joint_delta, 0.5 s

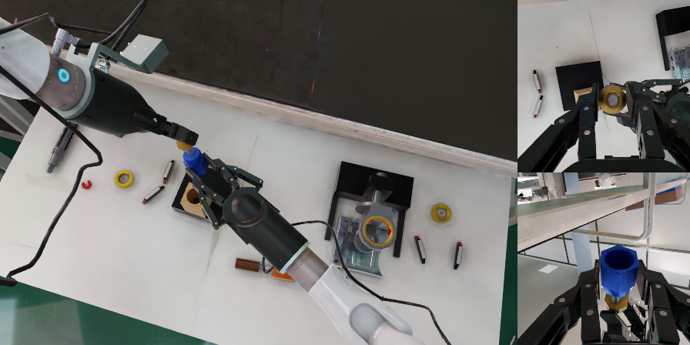R joints 55 -68 -81 64 33 -34 102, 479 166 230, 54 84 1, -84 54 7, 35. L joints -138 51 114 -59 53 75 -89, 504 188 299, 25 -36 -90, -27 -92 29, 29. Camera 232 5 931, 34 7 -94, 20 -98 0

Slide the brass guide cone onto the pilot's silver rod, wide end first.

R500500500500500500500465 L508491505472507476486471
